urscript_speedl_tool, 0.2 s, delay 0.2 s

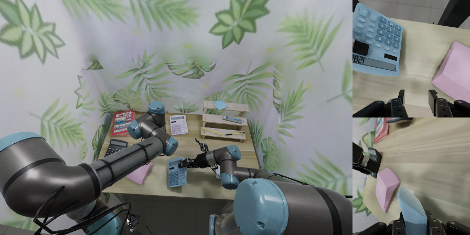R 54 899 386, -76 64 4, 64 75 16, 30. L -69 861 458, 2 98 -19, -99 0 -11, 41. Camera 986, 2 77 63, 100 -2 0

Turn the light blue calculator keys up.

speedl(in_tool([-0.001, 0.009, 0.014, -0.07, -0.02, 0.22]), a=5) # right
rq_move(121) # right
speedl(in_tool([0.001, -0.001, 0.002, 0.00, 0.00, 0.00]), a=5) # left
rq_move(139) # left
